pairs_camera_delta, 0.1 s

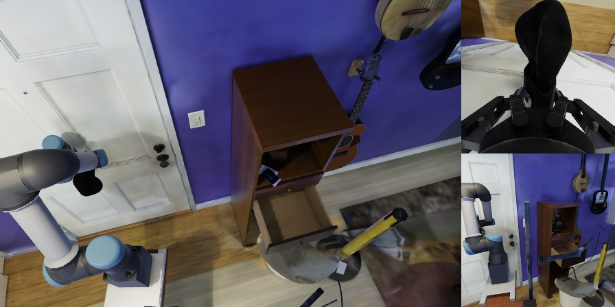R -754 44 1494, -10 30 95, -93 31 -19, 56. Camera 1325, 0 -51 -86

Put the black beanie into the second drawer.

position x=+3 y=+2 z=-18 rotation rx=+0.2 ry=+0.0 rz=+0.0 grip=-39
